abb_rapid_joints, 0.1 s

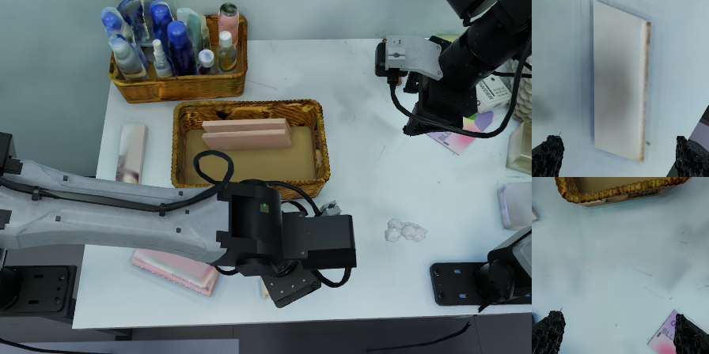R joints 31 83 84 -81 -11 -49, 216 -230 207, 3 25 -97, 99 -17 -1, 72. L joints -89 119 97 -55 -6 -24, 23 -51 77, 11 -21 -97, -91 -42 -1, 71. Camera -120 5 716, 41 -4 -91, -2 -100 3
T_ROB_R: MoveAbsJ [30.7,82.9,83.9,-81.3,-11.2,-49.0], vmax, fine, tool0;
T_ROB_R: g_MoveTo 71.5;
T_ROB_L: MoveAbsJ [-89.5,119.0,97.1,-55.3,-6.4,-23.7], vmax, fine, tool0;
T_ROB_L: g_MoveTo 71.2;

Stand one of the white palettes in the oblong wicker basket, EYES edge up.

T_ROB_R: g_MoveTo 72.1;
T_ROB_L: MoveAbsJ [-89.7,119.5,90.5,-48.5,-6.2,-24.0], vmax, fine, tool0;
T_ROB_L: g_MoveTo 71.7;
